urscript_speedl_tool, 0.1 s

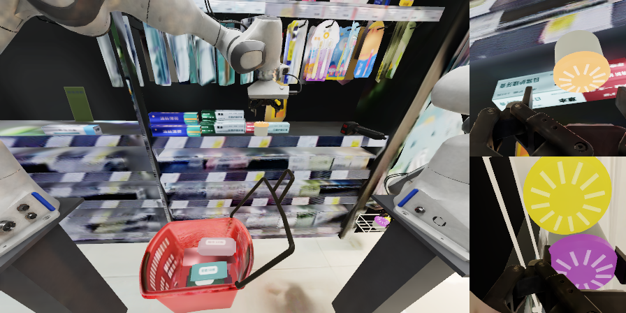R 916 789 627, -23 97 8, -15 5 -99, 62. L 142 168 707, 14 91 39, -97 3 26, 88. Camera 268, 1 48 88, 100 -1 0

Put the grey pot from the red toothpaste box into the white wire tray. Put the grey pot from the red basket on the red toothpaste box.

speedl(in_tool([0.003, -0.003, 0.012, 0.00, 0.00, 0.00]), a=5) # right
rq_move(191) # right
speedl(in_tool([0.138, 0.192, -0.080, -0.11, -0.01, 0.24]), a=5) # left
rq_move(1) # left
